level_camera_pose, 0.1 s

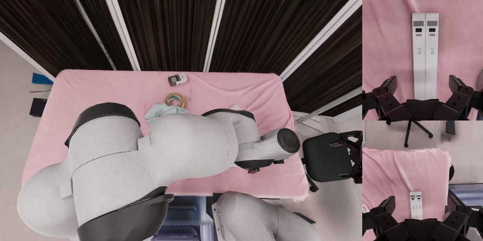R 510 536 75, 1 100 1, -2 1 -100, 85. L 294 751 116, 1 100 2, 1 2 -100, 85. Camera 858, 0 93 36, 100 0 0
R628634269501600501498501400085 L573688279501600502501502400085

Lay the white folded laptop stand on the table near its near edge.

L570686278500600500500500400085
